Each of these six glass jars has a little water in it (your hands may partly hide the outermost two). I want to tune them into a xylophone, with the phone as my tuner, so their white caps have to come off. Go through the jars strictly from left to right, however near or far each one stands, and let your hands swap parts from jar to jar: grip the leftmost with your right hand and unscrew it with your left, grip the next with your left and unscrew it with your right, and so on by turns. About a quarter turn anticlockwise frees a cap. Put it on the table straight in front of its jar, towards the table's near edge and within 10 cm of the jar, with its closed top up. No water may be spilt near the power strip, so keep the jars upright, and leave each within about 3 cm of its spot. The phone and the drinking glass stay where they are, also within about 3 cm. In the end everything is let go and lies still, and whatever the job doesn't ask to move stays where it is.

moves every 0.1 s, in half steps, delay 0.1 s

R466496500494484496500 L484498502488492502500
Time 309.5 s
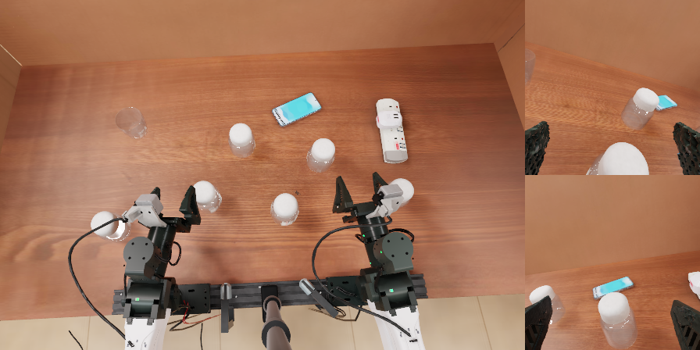C571 R552682311481501598596523518091 L446690307516514598594468489091

R434494499489466489500 L467496504477486507500
R392488496485446484500 L450484504464478507500
R366470490489432483500 L438466506460474508500
R344466482493422481500 L432464506456472508500
R338470478495420481500 L428468508452472509500
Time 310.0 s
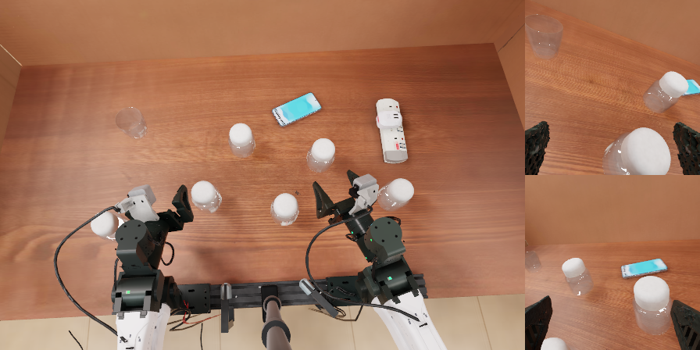C571 R532685310451518585587519546091 L438693306503546589595470512091

R331470471502420482500 L427466504454474509500
R330468468508422486500 L425464505456474508500
R330474463511424489500 L424462503459474505500
R330478461514428491500 L422462504458476503500
R331484459517434494500 L422466502457478499500
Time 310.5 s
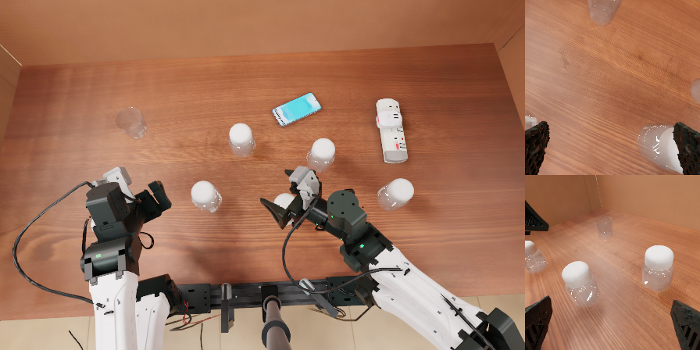C571 R497687305418528549554513583091 L424691304489578561589481541091

R331484459521440499500 L423468501458478496500
R333488460525446504500 L425472500462480495500
R333494460526452507500 L425474498461482493500
R337500463528460511500 L425476498464482490500
R340506466528468513500 L425478500466484489500
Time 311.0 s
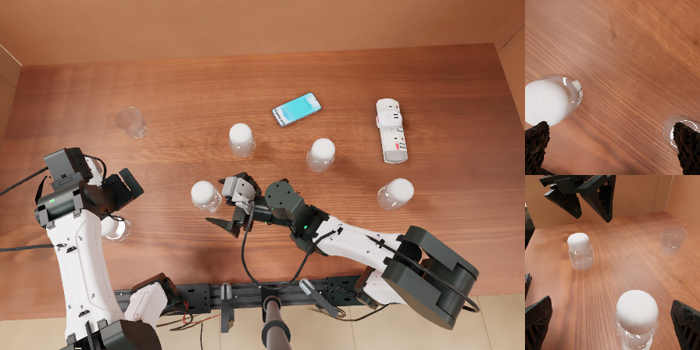C571 R462688297405522520520500598091 L410689301491596526579492560091

R344514467527476515500 L428486497467484485500
R344520467524480519500 L430490494468486482500
R353542472514490520500 L433496491470486482500
R361560482502498523500 L438502489471486479500
R379580492490506519500 L451512484473490478486
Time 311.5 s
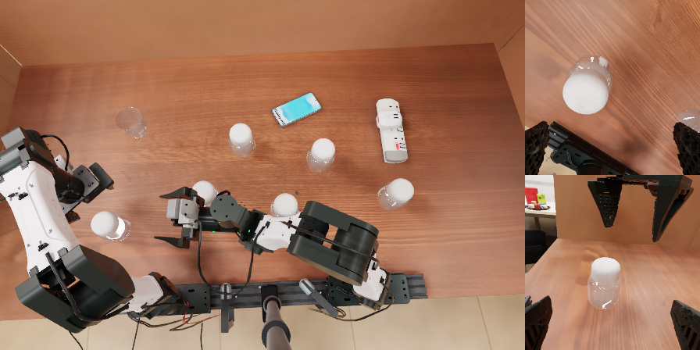C571 R431696289400506506505488599091 L398689298506600497570498572091

R392590502478510515500 L463522482474492478486
R412570510479510512500 L484530480480496482493
R426546515482508509500 L496532482487498488500
R454514513490506508500 L500520487493500494500
R473496508494506507500 L500514489496500495500
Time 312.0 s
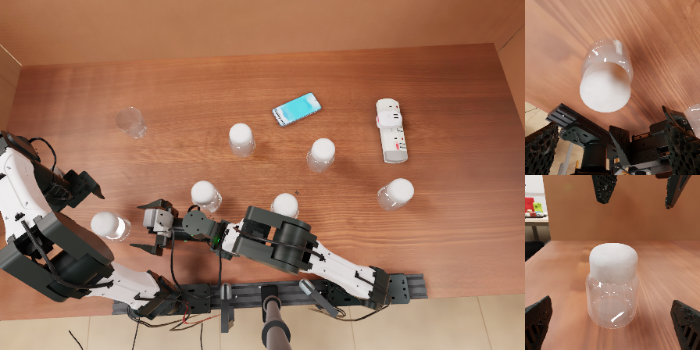C571 R414711289400502509509498600091 L395694294519597484566500575077

R484496504495504504500 L496510495
R487500500 L496508495
R489502500 L496508495
R489502500 L496508495
R489502500 L497508497
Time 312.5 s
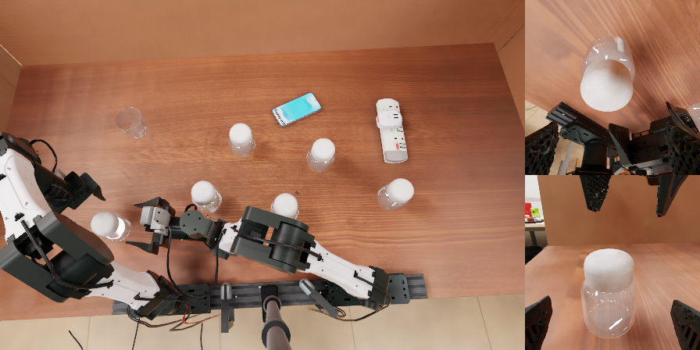C571 R413710290400501510510499600091 L395695294519597483566500575077

R489504500 L497508497
R489502500 L497508497
R489502500 L497508497
R489504500 L497508497
R489502500 L499508496
R489502500 L499506498
R489502500
R489502500
R489502500
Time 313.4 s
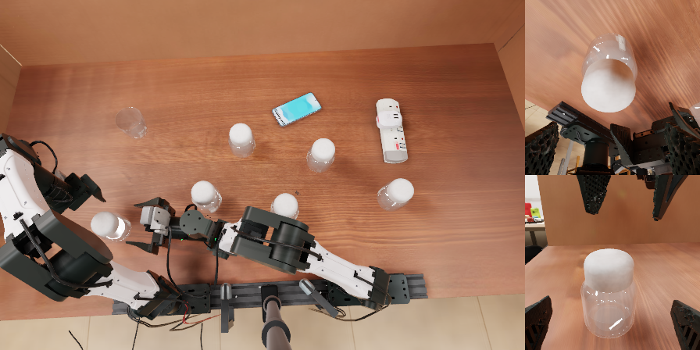C571 R413710290400500510510499600091 L395695293520596483566500575077

R493504498
R496506500
R497504499
hold
hold
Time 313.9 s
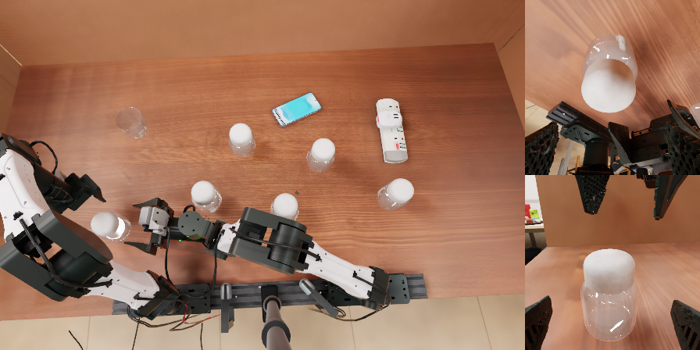C571 R412711290401500510510500599091 L395696293520596482566500575077

hold
R484508502 L496514500501502502500
R469518503 L494528500
R452530503500498500500 L494538496501504504500
R443536502 L499542492504504505500
R443534502499498498500 L502548489
R443530502 L504546488
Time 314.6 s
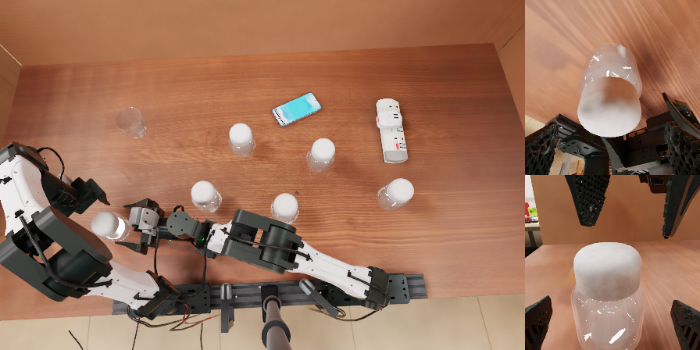C571 R402717291400501509509500600091 L395706293519597483567499574077

R451520501500498500500 L503540490499502503500
R458514503 L504536492498502501500
R473510502 L502524495
R482504503 L502518495
R492502501 L503506497498502501500
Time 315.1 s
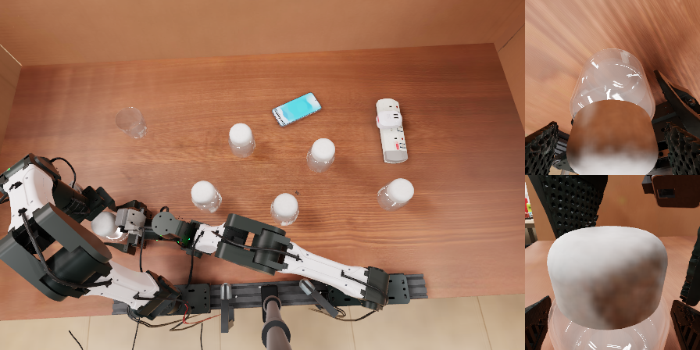C571 R394721291400502509509500600091 L396713291520597483568499574077

R496498501 L505500496497502499500
L503498497
hold
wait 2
R500500500501498502471 L502498499498500501470
R500500500500498500471 L502498499498500501470
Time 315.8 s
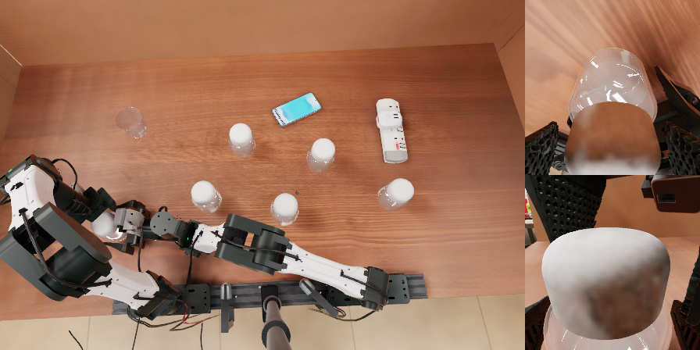C571 R393721291400501508508500600076 L396714291520596483568499573061

R500502500500498500487 L500498500500500500487
R501500504502500499488 L499500498498500501488
R501500504502500499488 L500500500498500501488
L499500498498500501488
L503494501502488499490
L503490503504476500490
L502490506504454500490
L499492509507432502490
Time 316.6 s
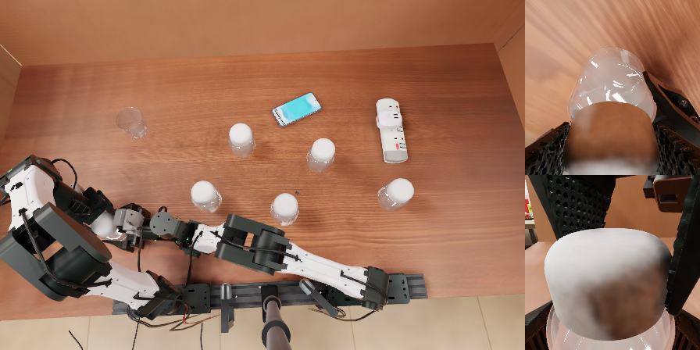C571 R393721291400501508508500600076 L396714291521596484565499576060

R501500504 L500492511506416500490
R501500504 L502492510504408499490
L502492510504406499490
L502490512504406499490
L502490512506408498490
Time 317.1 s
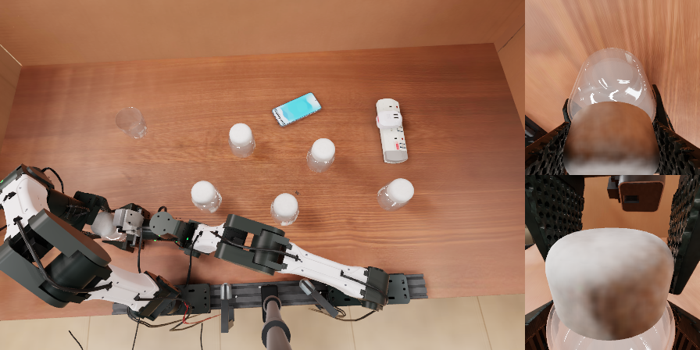C571 R393721290400501507507500600076 L396714291526597495521499598060

L502490512506408498490
L500490513506410498490
L501490515506410498490
L499490515505410496490
L499490515505410496490
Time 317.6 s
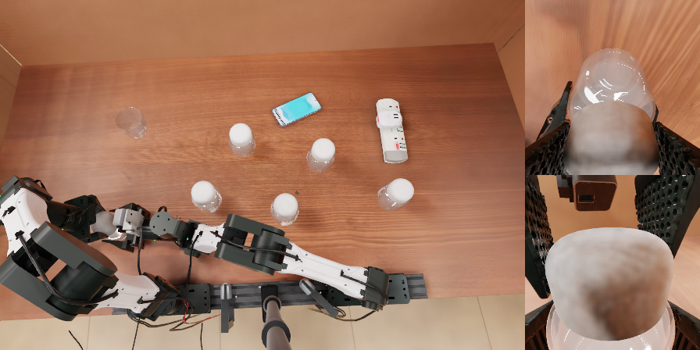C571 R393721291400501508508501600076 L396714291524597509469499595060

L499490515507424495490
L499490513507436497490
L496480517507458497490
R500502496 L492470518506472500490
R500502496 L492458518507484502490
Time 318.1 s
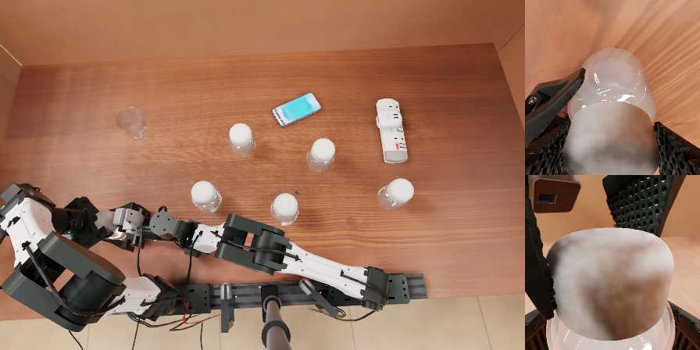C571 R393721291400501509509500600076 L396714291521597516440500580060

L490444519510490503490
L486436520511494507490
L484434519511498507490
L477442519511498507490
L469454520510498505490
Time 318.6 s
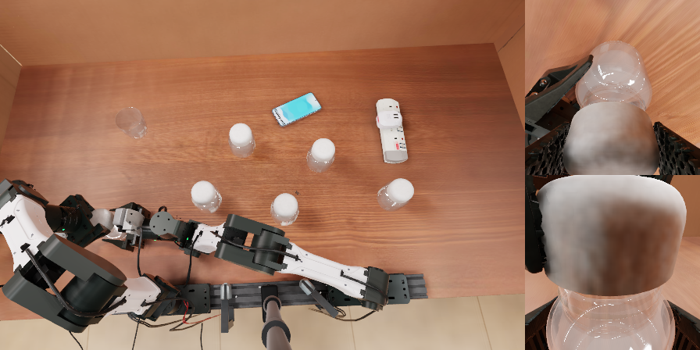C571 R393721291400501509509500600076 L396707291522596515438502578060

L464464518510498505490
L467474515508500504490
L481488507503500503490
L493494503501500502490
L496494501
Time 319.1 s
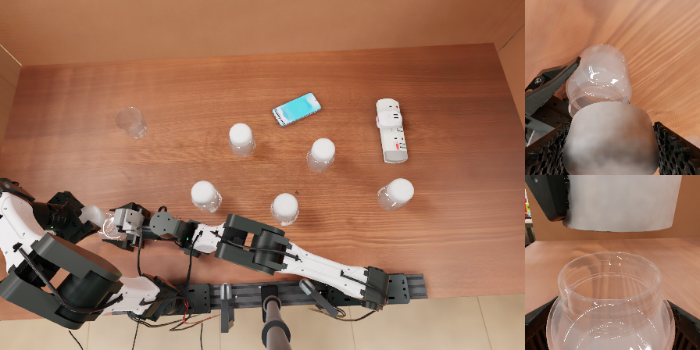C571 R393721291400501509509499600076 L392704292521596517437500578060

L494494502
L494494502
L495494504
L495492504
L495492504
L495492504
L495492504
L495492504
L495492504
L495492504
L495492504
L496496501
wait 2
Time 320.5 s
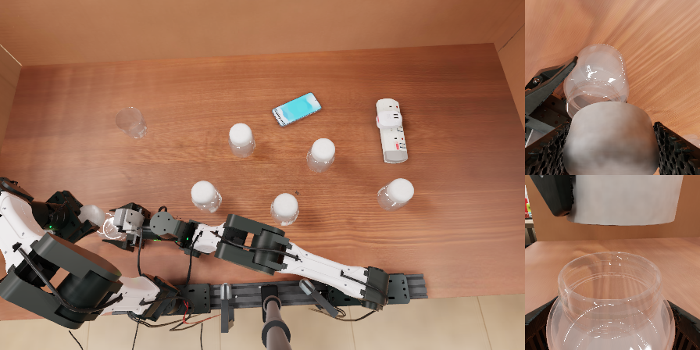C571 R393721291400501509509500600076 L391704292520596517437499578060

hold
R504492500500500500516 L498494501
R506482500501500502516 L496488501501500504490
R520462503503500501511 L494478500502498506490
R528424511505500507500 L490472497502494506490
R547406510503496497500 L496478482500490504490
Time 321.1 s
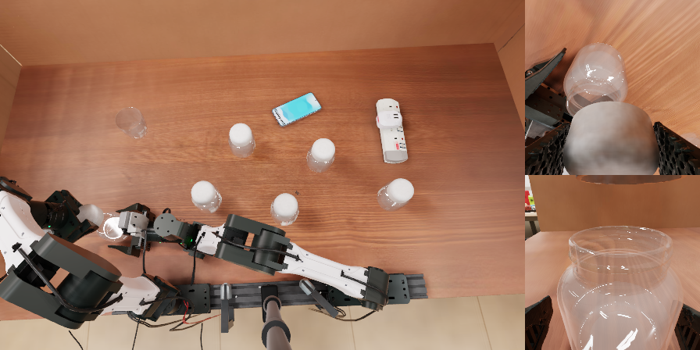C571 R398725289400507506506501600091 L391702292520596517437499578060

R561392515505492490500 L501486468495486504490
R576368521506494483500 L496492450493478509490
R587354521510496481500 L491500437490470512490
R599354531514510475500 L494520415485460512490
R607360545518522474500 L495534401483454511490
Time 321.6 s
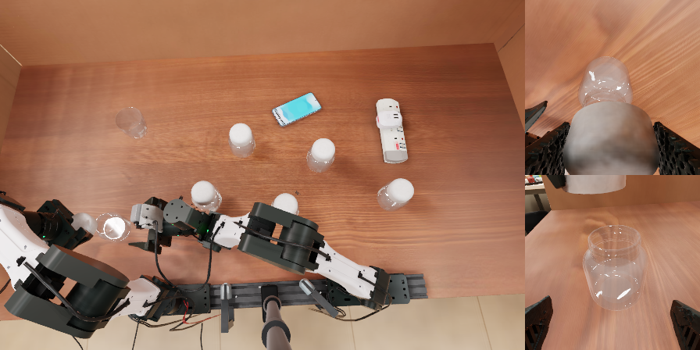C571 R417713290406534502503504600091 L389700283512598516426498567060

R619380556513534472500 L509560405482452504490
R629398565508544469500 L519578414485456501490
R635420569502552471500 L534594436492462495490
R637432568499558475500 L541598455499466492490
R629442565497558480500 L543592484509474490490
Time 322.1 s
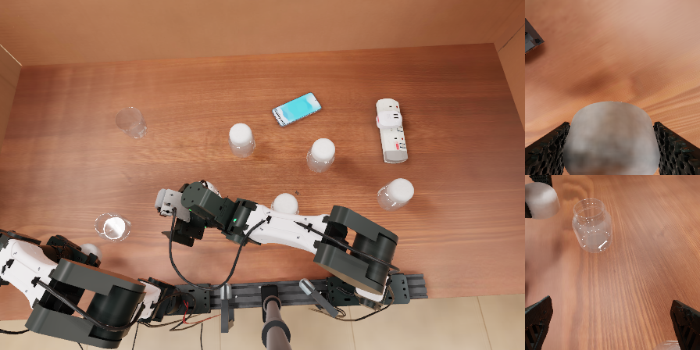C571 R446701295423562517524503597091 L390716268506599512410500544060

R619446560498556484500 L543584507517482489490
R599448555503550490500 L540568526522490490490
R584452548504546494500 L540558534523496487490
R562458541506536498487 L536546527517498487490
R549462535506530500487 L530536518513500489490
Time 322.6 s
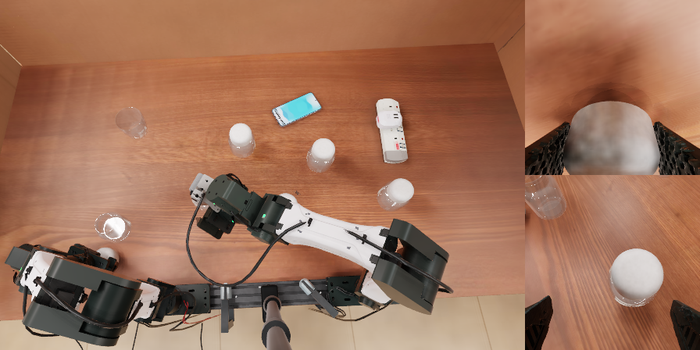C571 R467698300439573532548502588085 L394729270506597523407497537060

R519466529508520504493 L524522506505500492490
R496468523508510505500 L519514499502500493490
R491470521508508505500 L516510498
R491468521508508505500 L516510498
R491468521508508505500 L516508498
R491468521508508505500 L516508498
R491468521508508505500 L516508498
R491468521508508505500 L516508498
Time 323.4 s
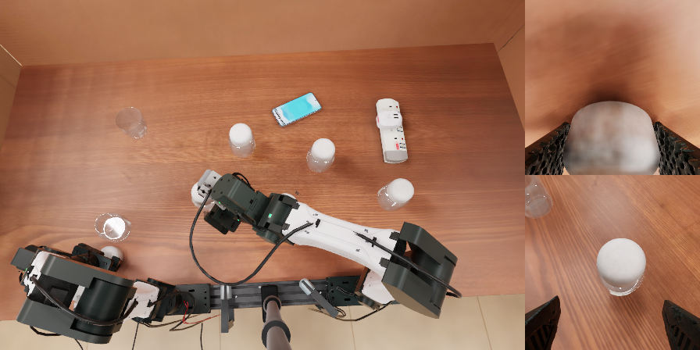C571 R469697301441573535552501585078 L395731271508597524407498537060

R490470519507506506500 L516508498
R494480513506504504500 L515508499
R496490508 L509504501
R498492505 L505502502
R497492503 L504502500
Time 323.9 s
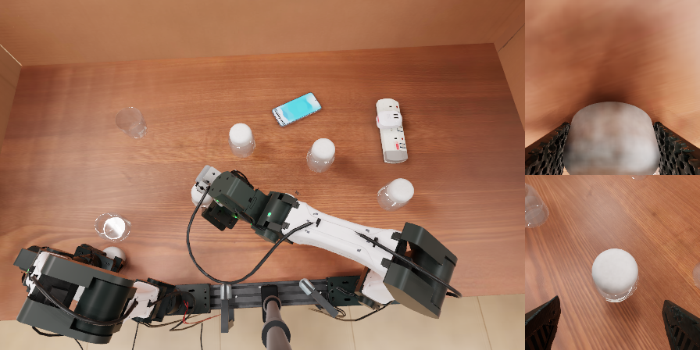C571 R468695303441571538554500584078 L396732270509597524407500537060

R497492503 L504502500
R497492503 L503502501
R497492503
R497492503
R496492501
R497492503
R497492503
R496492501
R496492501
R496492501
R496492501
R496492501
R497494503
R499496503
R498498501
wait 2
R498498501 L498496501501500502526
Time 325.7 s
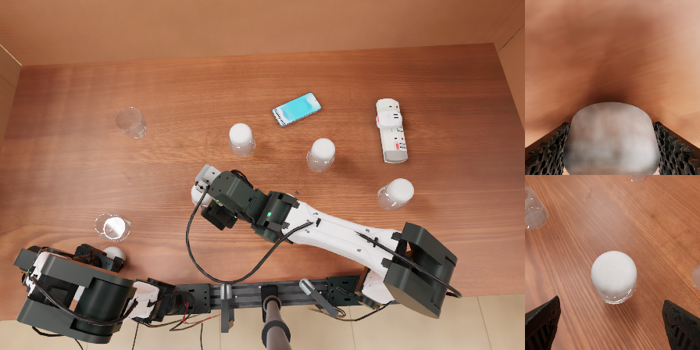C571 R468694304441571539554500584078 L396732270509596525407500537060

L492490501501500502526
R498498501 L492488501501500502516
R500498500 L489486500500502504500
R502490499 L480458499501502508500
R506482498501498502500 L475428496502502510500
